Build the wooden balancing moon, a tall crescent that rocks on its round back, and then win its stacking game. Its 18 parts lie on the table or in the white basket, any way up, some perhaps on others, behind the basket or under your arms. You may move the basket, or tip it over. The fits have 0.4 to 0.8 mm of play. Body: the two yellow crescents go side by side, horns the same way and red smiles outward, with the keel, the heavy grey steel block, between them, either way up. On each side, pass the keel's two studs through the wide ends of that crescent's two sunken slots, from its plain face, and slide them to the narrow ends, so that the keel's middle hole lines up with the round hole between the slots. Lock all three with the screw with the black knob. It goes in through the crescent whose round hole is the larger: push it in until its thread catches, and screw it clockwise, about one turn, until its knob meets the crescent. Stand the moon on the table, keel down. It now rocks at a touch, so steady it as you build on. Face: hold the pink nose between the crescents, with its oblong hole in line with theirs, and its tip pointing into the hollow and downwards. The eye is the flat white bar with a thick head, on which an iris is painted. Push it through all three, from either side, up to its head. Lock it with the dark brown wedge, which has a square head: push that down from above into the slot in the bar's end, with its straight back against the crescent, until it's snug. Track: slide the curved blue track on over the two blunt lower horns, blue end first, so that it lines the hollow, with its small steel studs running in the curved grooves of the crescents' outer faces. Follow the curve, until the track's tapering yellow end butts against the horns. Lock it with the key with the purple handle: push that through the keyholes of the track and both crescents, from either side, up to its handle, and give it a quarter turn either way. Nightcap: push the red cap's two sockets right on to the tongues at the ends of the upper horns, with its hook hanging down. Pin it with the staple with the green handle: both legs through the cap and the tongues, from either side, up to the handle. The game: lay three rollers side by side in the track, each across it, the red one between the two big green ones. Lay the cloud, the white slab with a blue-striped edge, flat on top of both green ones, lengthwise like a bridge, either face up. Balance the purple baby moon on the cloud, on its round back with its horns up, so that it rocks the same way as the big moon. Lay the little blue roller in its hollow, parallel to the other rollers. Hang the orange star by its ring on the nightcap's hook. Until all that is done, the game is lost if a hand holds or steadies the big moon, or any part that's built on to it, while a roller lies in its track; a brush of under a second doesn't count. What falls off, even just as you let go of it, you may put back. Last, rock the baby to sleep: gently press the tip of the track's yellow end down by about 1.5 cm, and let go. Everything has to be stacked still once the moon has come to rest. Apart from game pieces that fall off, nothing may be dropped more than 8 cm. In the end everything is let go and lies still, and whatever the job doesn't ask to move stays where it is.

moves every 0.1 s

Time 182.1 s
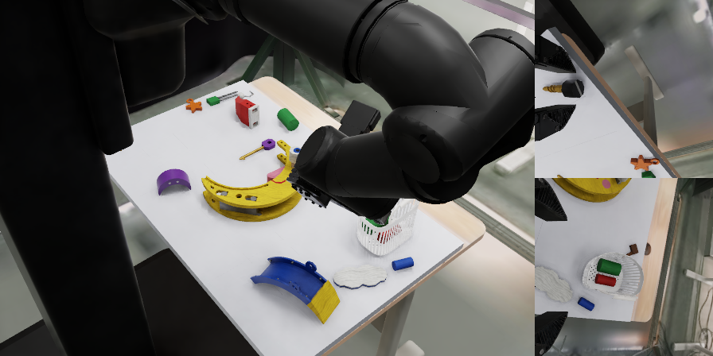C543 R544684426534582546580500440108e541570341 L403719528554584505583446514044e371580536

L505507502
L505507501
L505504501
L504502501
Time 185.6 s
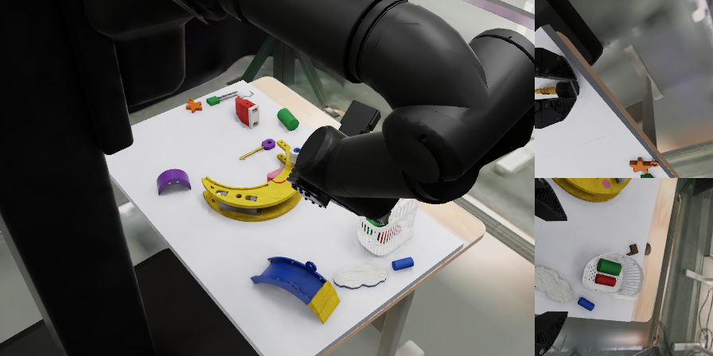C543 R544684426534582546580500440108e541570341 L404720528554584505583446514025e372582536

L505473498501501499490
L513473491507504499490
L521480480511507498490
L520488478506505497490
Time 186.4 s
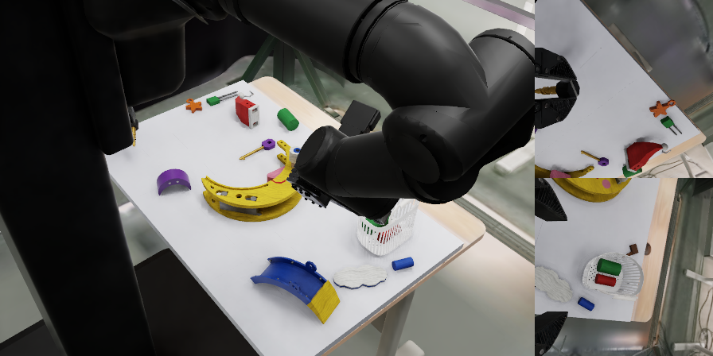C543 R544684426534582546580500440108e541570341 L418707518560578518580442487025e370582534

L523488477511507498490
L521490478509505497490
L520491478509505498490
L523489479511507498490
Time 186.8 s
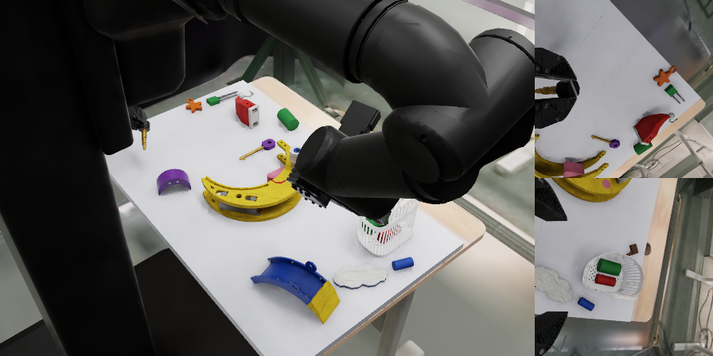C543 R544684426534582546580500440108e541570341 L428702510564573524577443470025e369590529

L521491480509506497490
L520491481510506498490e498519483
L524489479512507498490e499520481
L519492483510505497490
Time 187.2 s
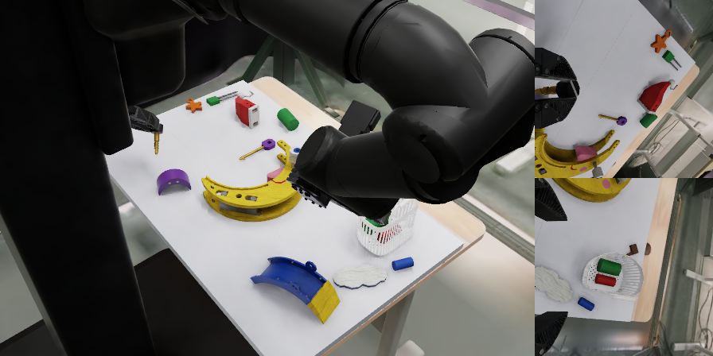C543 R544684426534582546580500440108e541570341 L436698503568568529572446456025e369597524

L521494483510506497490
L525493480512507498490
L522494483510506498490
L522496484510506497490
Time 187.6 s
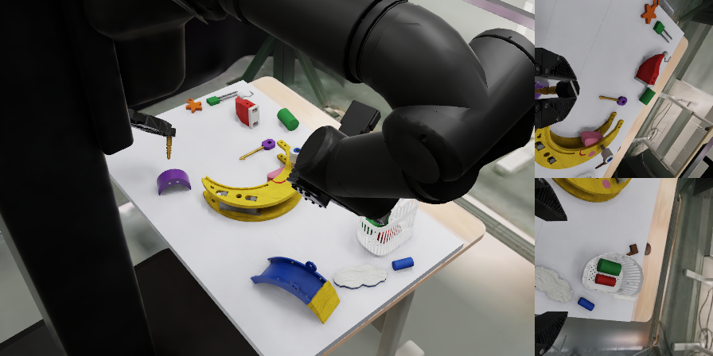C543 R544684426534582546580500440108e541570341 L445694495573560532565453441025e372605518

L525496481513507497490
L522497484510505498490
L521499484510505498490
L526499480513507497490e504514480
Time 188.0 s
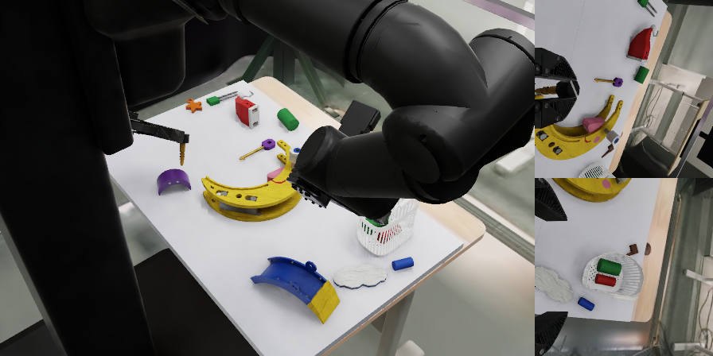C543 R544684426534582546580500440108e541570341 L455693487578552535557462427025e374611512

L522500483510506497490e503511483
L520501486510505498490
L525501481513507498490
L523499484510505498490
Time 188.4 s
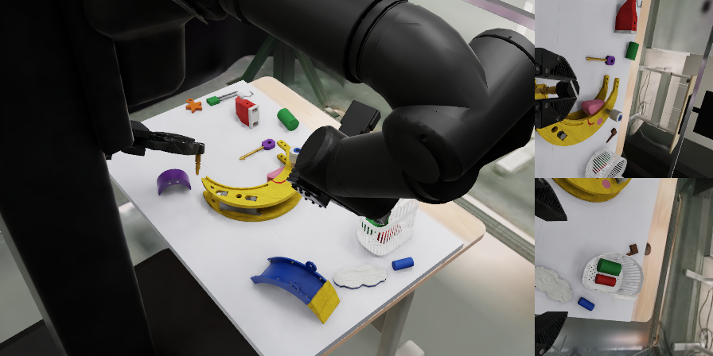C543 R544684426534582546580500440108e541570341 L462693480582545535550471418025e376616506

L523500486510505498490
L527500481513507497490
L524499485510506497490
L522500487510505498490
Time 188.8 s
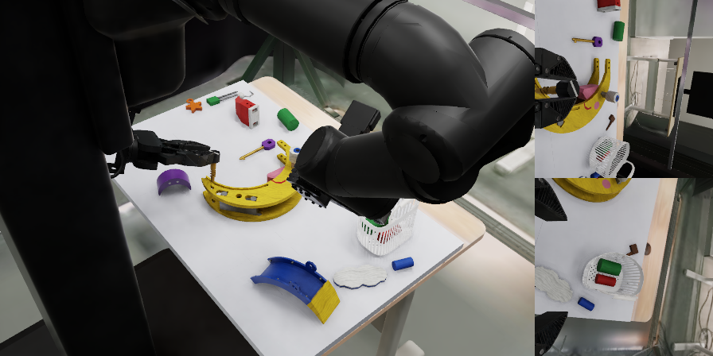C543 R544684426534582546580500440108e541570341 L472693472587537533541484410025e381621501

L523500485512506498490e509509486
L524498484510506497490e509509485
L512500493505502499490
L509501493505502499490
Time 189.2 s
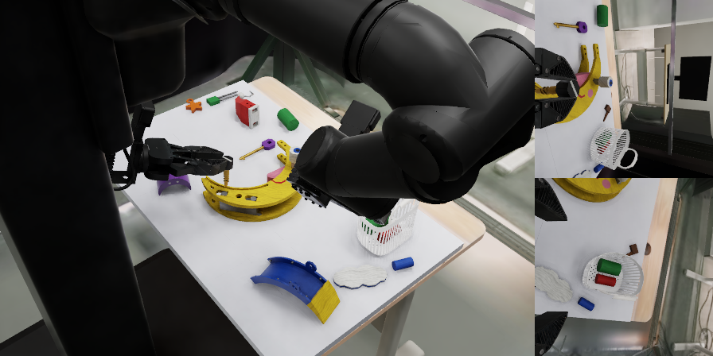C543 R544684426534582546580500440108e541570341 L479693467590531532535494406025e384623497

L511500492506503498490
L512500493505503498490
L511499495504502499490
L509499495504502499490
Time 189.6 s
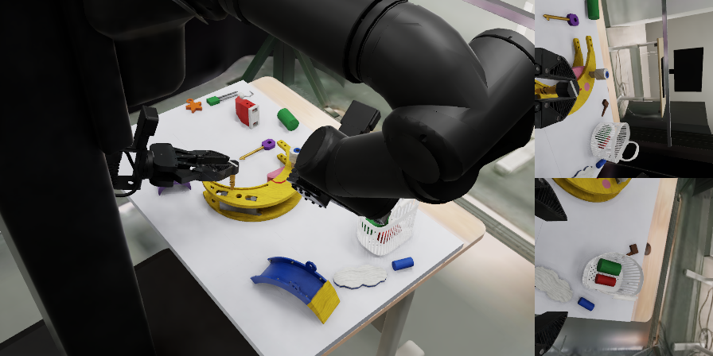C543 R544684426534582546580500440108e541570341 L482694464591528530532500405025e386625495

L509498495503502499490
L508500496503502499490
L508499495503502499490
L507499495503501499490
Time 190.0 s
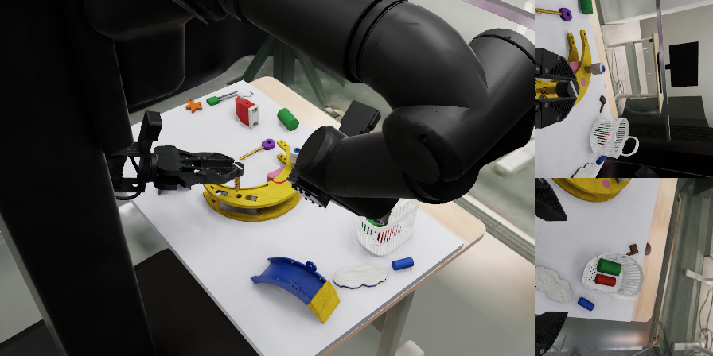C543 R544684426534582546580500440108e541570341 L484693462592526529529503404025e388626494

L505499497
L503499499
L502499501
L502499501
L502499500
L502499500
L502499500
L502499500
L502499500
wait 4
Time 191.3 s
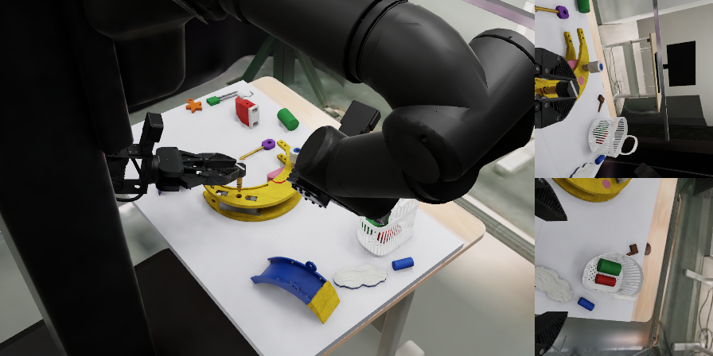C543 R544684426534582546580500440108e541570341 L486693462592525529529504404025e389626494

L500503500
L500506501
L500507501
L500508500
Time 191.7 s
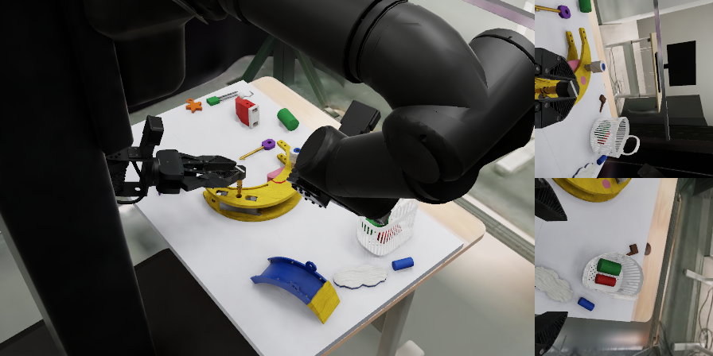C543 R544684426534582546580500440108e541570341 L486695462593524529529505404025e390627492

L500506500
L500503501
hold
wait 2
L500503500
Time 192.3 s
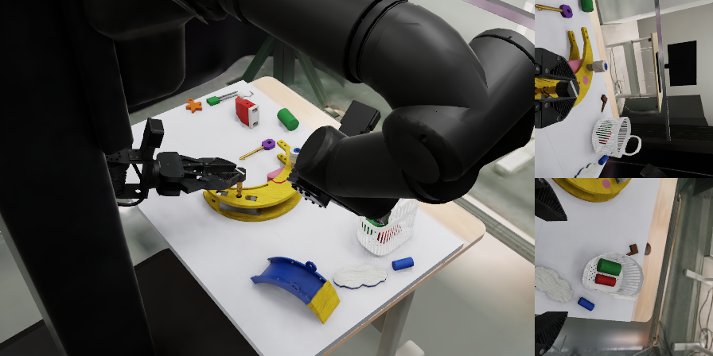C543 R544684426534582546580500440108e541570341 L485696462592525529529505404025e391627492

L500506500
L500507500
L500507501
L500507500
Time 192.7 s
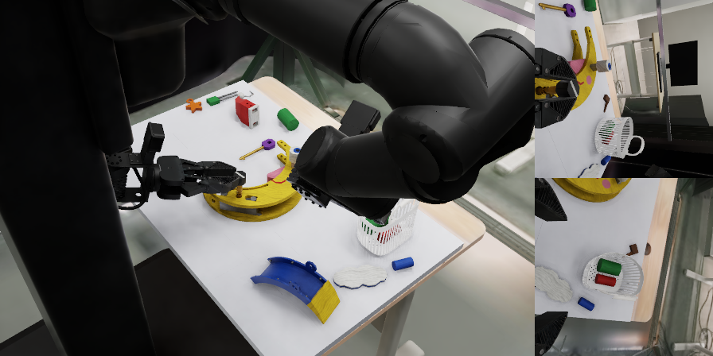C543 R544684426534582546580500440108e541570341 L485699462592525529529504404025e392628490

L500507500
L500504500
L499503500
L499503501
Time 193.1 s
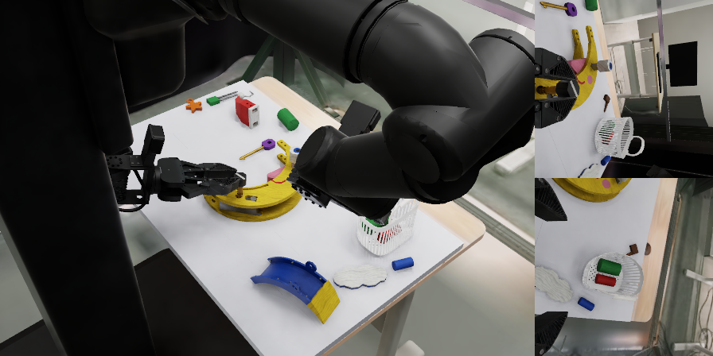C543 R544684426534582546580500440108e541570341 L486700461593524529529504404025e393629489

L499503501
L499503500
L499503500
L499503501
L499503501
L499503500
L499503500
L499503501
L499503501
L499503500
L499501500
L499498501
hold
L499500501
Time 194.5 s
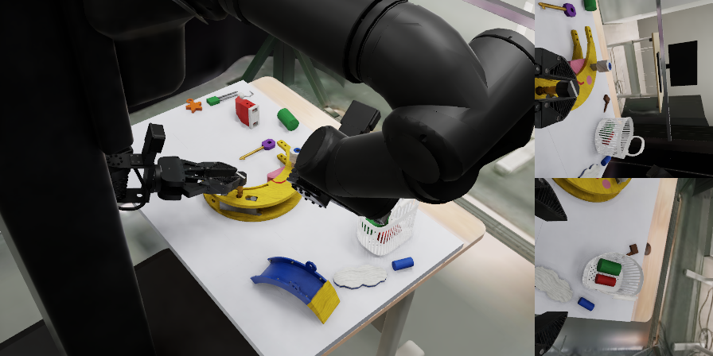C543 R544684426534582546580500440108e541570341 L486699462593524529529504404025e393628490

L499503500
L499505500
L500503500
L500503500
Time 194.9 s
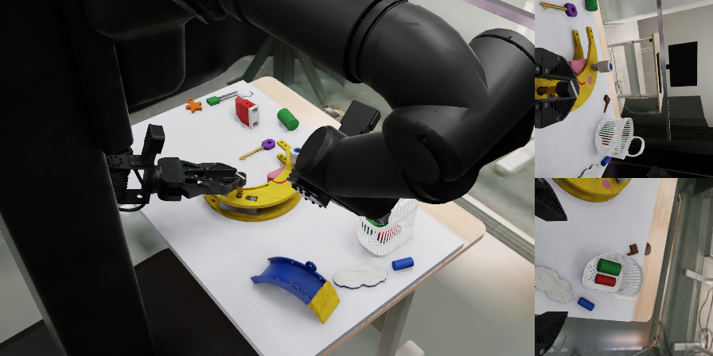C543 R544684426534582546580500440108e541570341 L486700462593524529529504404025e394629489

L500503500
L500503500
L499503500
L499503500
L499503500
L499503500
L499503500
L499503500
L499503500
L499503500
L499503500
L499501500
L499498500
L498499499
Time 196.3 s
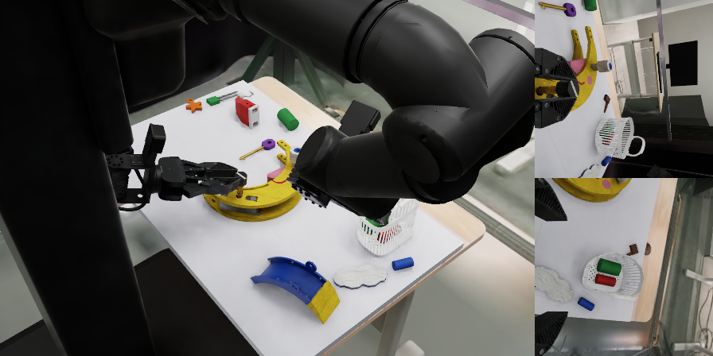C543 R544684426534582546580500440108e541570341 L486700462593524529529504404024e393629489

L496499499
L496502499
L497505499
L498504498
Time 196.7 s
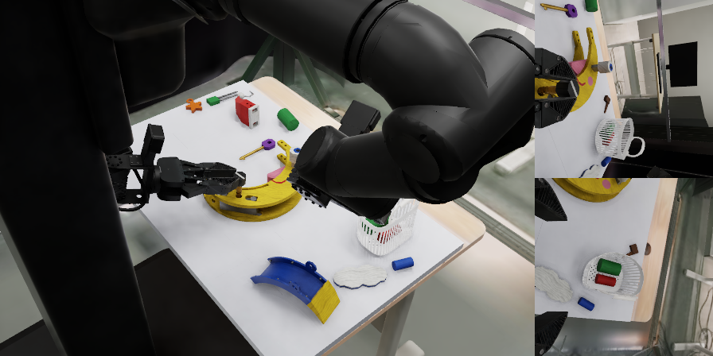C543 R544684426534582546580500440108e541570341 L485700462593524529529504404024e393629489

L499503498
L498502499
hold
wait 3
L499504500
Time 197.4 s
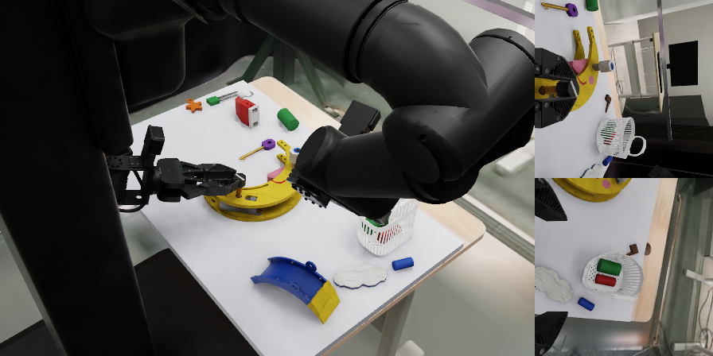C543 R544684426534582546580500440108e541570341 L485701462593524529529504404024e394629488

L499506500
L500507500
L500504500
hold
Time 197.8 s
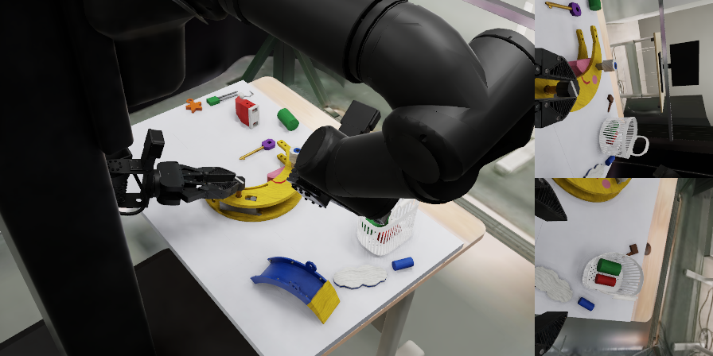C543 R544684426534582546580500440108e541570341 L485703461592525529529504404024e395629487

hold
hold
L500505501
L500508501
L501509500
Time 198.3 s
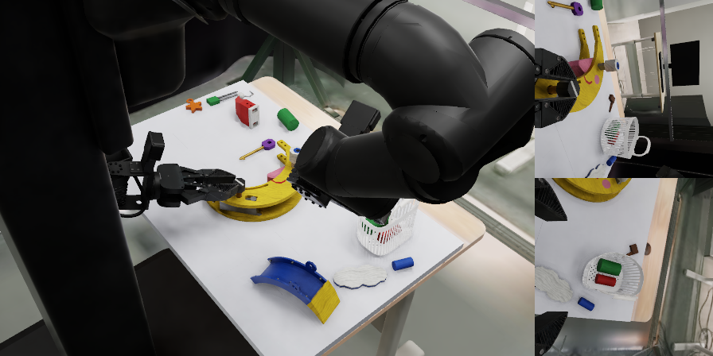C543 R544684426534582546580500440108e541570341 L485704461593525529529504404024e397630485

L501506500
L501505501
L501506501
L501508501
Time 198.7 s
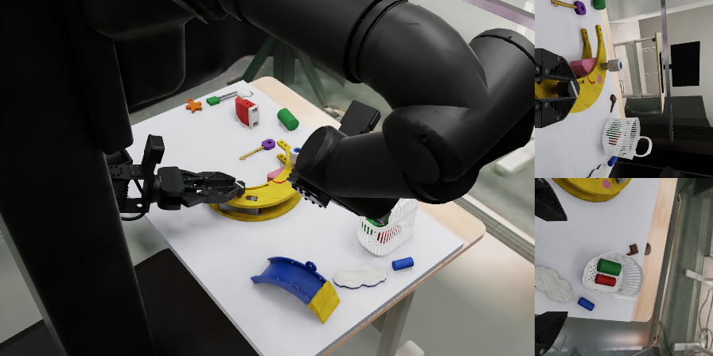C543 R544684426534582546580500440108e541570341 L485706461593524529529503404024e399631483

L501509500
L500509501
L499508501502501502490
L498508501502501503490
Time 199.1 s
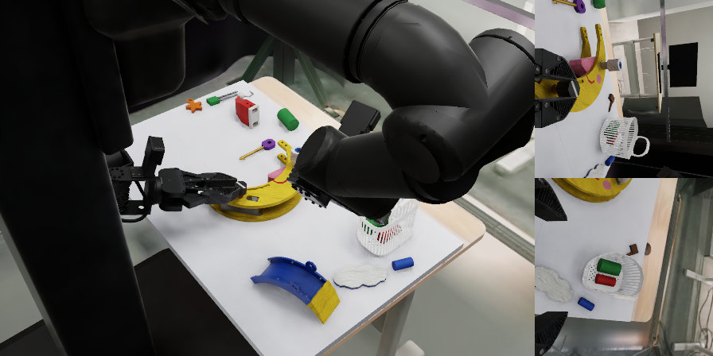C543 R544684426534582546580500440108e541570341 L486706461593522529529502404024e401631481

L498508502502501503490
L498508502502501503490
L498508502502501503490
L497508502502500503490
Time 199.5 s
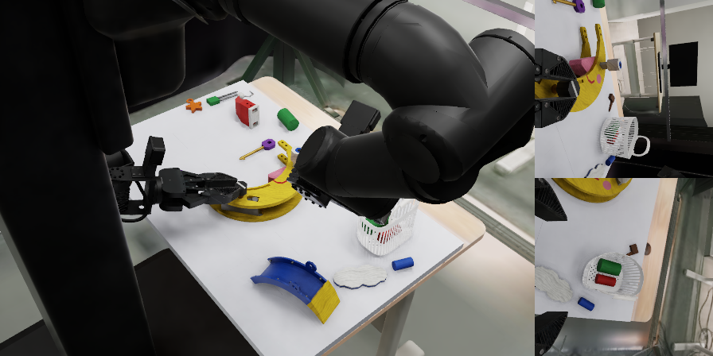C543 R544684426534582546580500440108e541570341 L486706461593523529529502404024e400631482

L497508502
L497508502
L497508502
L498508502
L497508502
L497508502
L497503502
L497499502
L497499502
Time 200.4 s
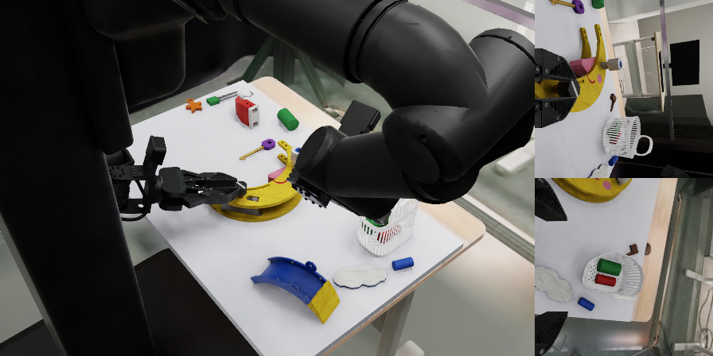C543 R544684426534582546580500440108e541570341 L485706461593524529529505404024e399631483

L497499502
L498503501
L498506501
L499508501
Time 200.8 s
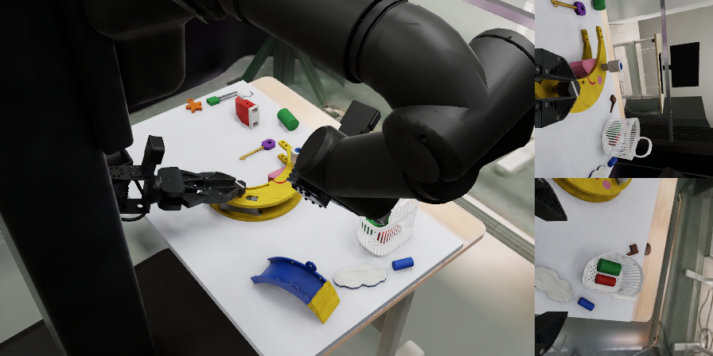C543 R544684426534582546580500440108e541570341 L485706461593523530530503405024e399631483

L499508501
L499508501
L498508501
L498508501
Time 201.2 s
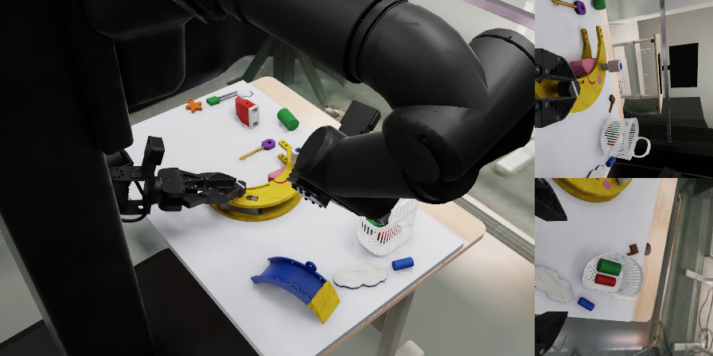C543 R544684426534582546580500440108e541570341 L485706461593523530530503405024e400631482

L498508501
L498508501
L498508501501501502490
L498508501501501502490
L498508501502501503490
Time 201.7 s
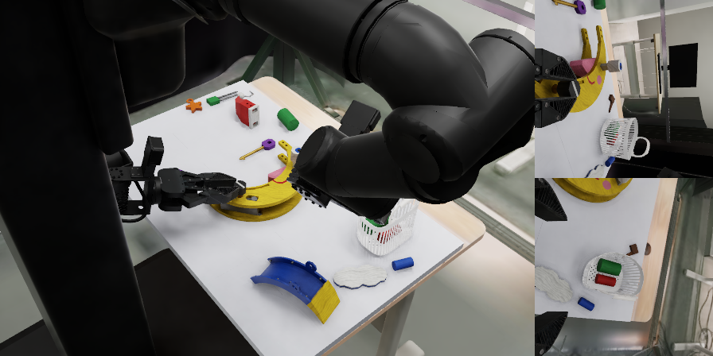C543 R544684426534582546580500440108e541570341 L485706461593522529530502405024e401631481

L498508501502501503490
L498508501502501503490
L498508501502501503490
L498508501502501503490
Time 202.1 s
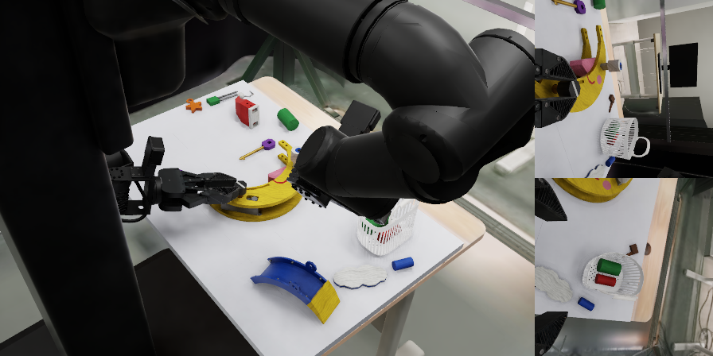C543 R544684426534582546580500440108e541570341 L485706461593523529530502405024e400631482

L498508501502501503490
L499504501502501503490
L500500500501501503490
hold
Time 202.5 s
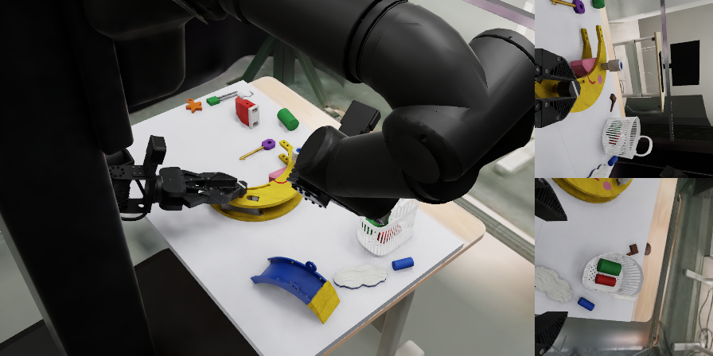C543 R544684426534582546580500440108e541570341 L486706461593524529529504404024e399631483

hold
hold
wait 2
L499501500501500500521
L499501500501500500521
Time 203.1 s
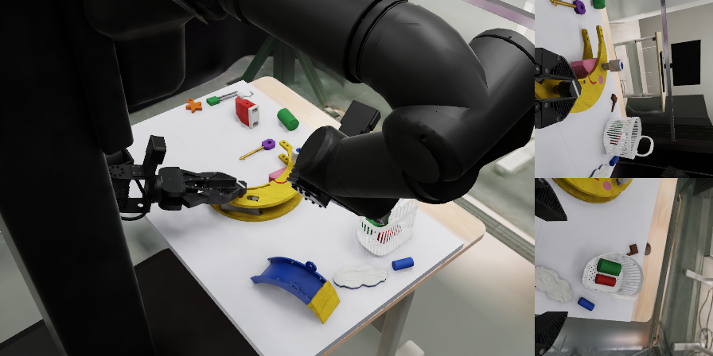C543 R544684426534582546580500440108e541570341 L485706461592525529529505404025e398631484

L500500500500500500518
L502498499499500499508
L501498499
hold
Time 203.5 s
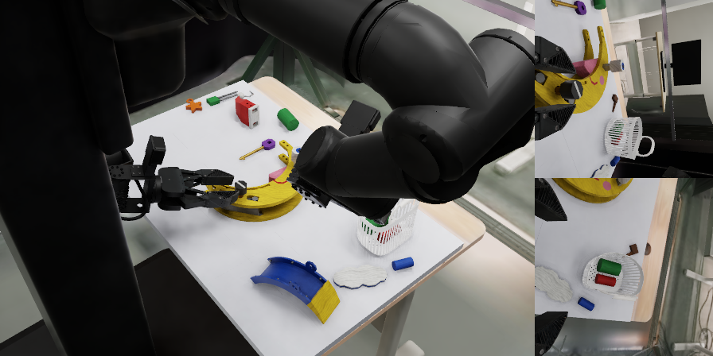C543 R544684426534582546580500440108e541570341 L485707462592525529529505404043e399631484

L501499499
L501499499
L502498499
L502498499
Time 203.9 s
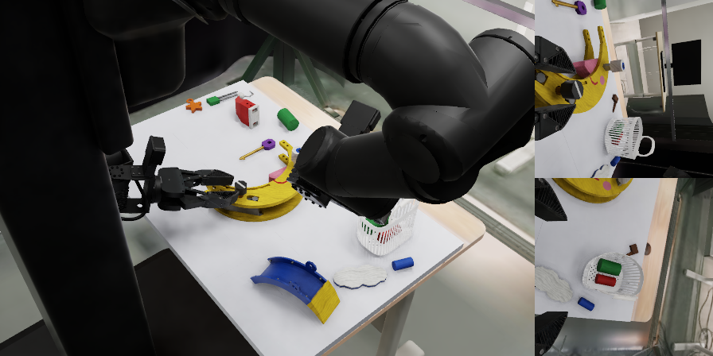C543 R544684426534582546580500440108e541570341 L485707461592525529529505404044e398631484

L502498499
L501498499
L501498499
L501498499
L501498500
L501498500
hold
L494494498
L487488495
L489492495
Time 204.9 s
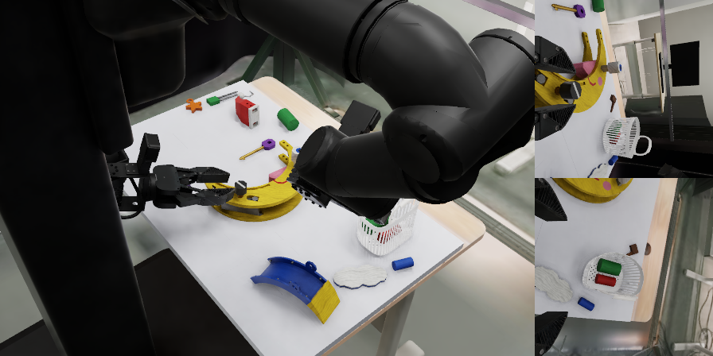C543 R544684426534582546580500440108e541570341 L482704461592525529529504404044e396630485

L496497497
hold
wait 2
L502499500497499507500
L503499501494498514500
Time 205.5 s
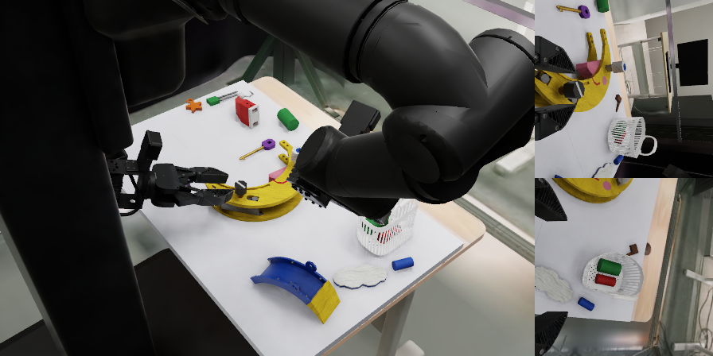C543 R544684426534582546580500440108e541570341 L482705461590533529529505404044e392628489

L503494500492497515500
L504494500492497515500
L505494500492497515500
L505494501492497515500
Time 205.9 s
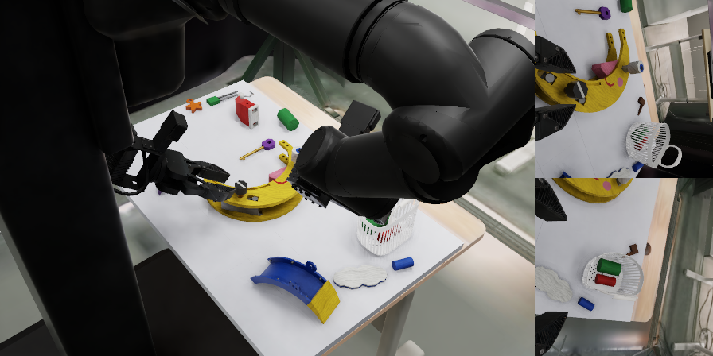C543 R544684426534582546580500440108e541570341 L482704460578556528533502405044e386624497

L506494501493498515500
L507494503493498515500
L508494503493497514500e502500504
L508493503493497514500e505503500
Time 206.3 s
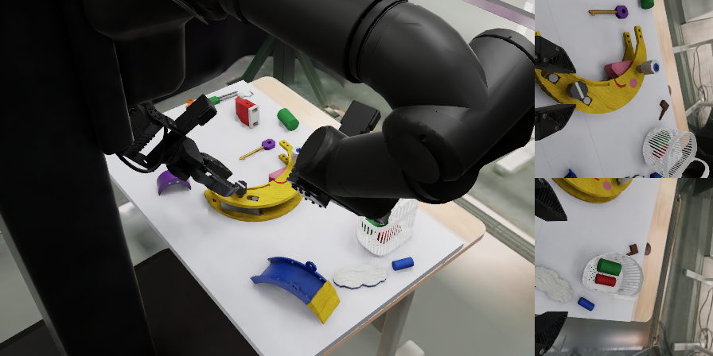C543 R544684426534582546580500440108e541570341 L483704461561576523535500406044e386623501

L507494502493497515505
L509494502493497515505
L510494503493497514505
L510494503493497514500
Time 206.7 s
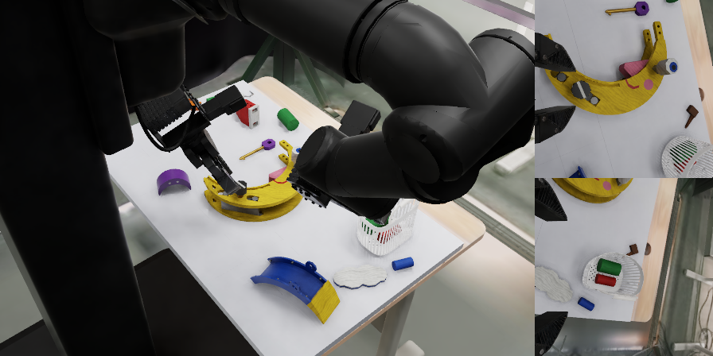C543 R544684426534582546580500440108e541570341 L483703460539591516539499408048e392626500

L510494504493497514500
L511494504493496514500
L509497505494496515500e527511482
L508497504494497515500e529510483
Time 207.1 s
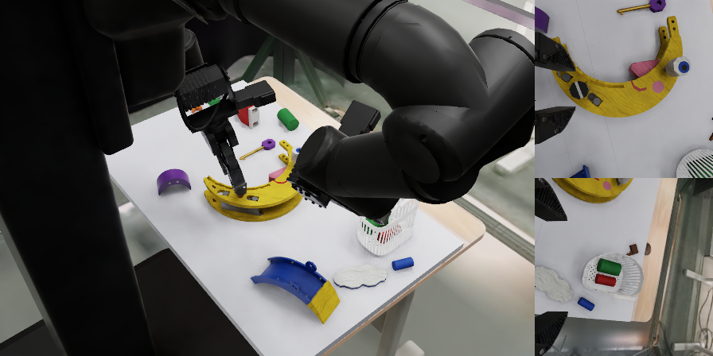C543 R544684426534582546580500440108e541570341 L484701461517598507543500409049e404630499

L507498502493496515500
L508498503493497515500
L504501515500501510500e559476567
L506501515504502502500e527486529
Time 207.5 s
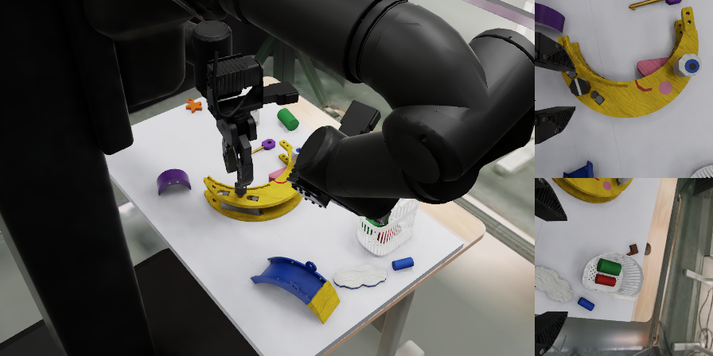C543 R544684426534582546580500440108e541570341 L486700461500600499546499411049e423626516

L501501504
hold
hold
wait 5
L501506501
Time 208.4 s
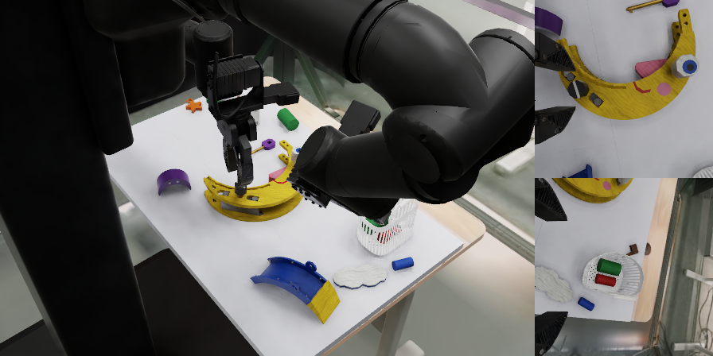C543 R544684426534582546580500440108e541570341 L486701461500600500545500411049e425625517

L502511501
L502512501
L502510501e507496506
L502507501e508495508
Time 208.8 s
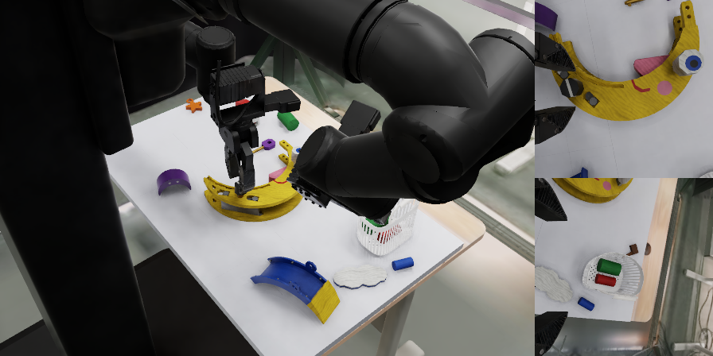C543 R544684426534582546580500440108e541570341 L487705462500600500546500411049e426625517

L501506502
L500507501
L500508500
L500507500
